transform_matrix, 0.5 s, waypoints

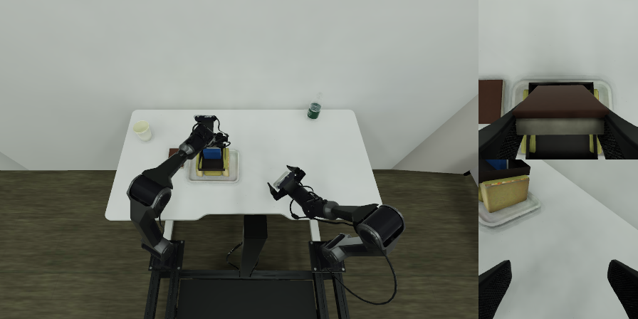R 284 -130 123, 77 40 -50, 60 -73 33, 99. L 419 154 179, 50 1 -86, 2 -100 0, 65. Camera -161 32 1033, 50 0 -87, 1 -100 1
right matrix: 0.235 0.599 0.766 0.284 0.551 -0.731 0.403 -0.130 0.801 0.328 -0.502 0.123; gripper: 0.099
left matrix: 0.863 0.022 0.504 0.419 0.021 -1.000 0.009 0.154 0.504 0.003 -0.864 0.179; gripper: 0.065

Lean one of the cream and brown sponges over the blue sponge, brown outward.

right matrix: 0.236 0.599 0.766 0.283 0.552 -0.731 0.401 -0.130 0.800 0.328 -0.503 0.123; gripper: 0.100
left matrix: 0.864 0.022 0.503 0.419 0.021 -1.000 0.008 0.152 0.503 0.004 -0.864 0.165; gripper: 0.024
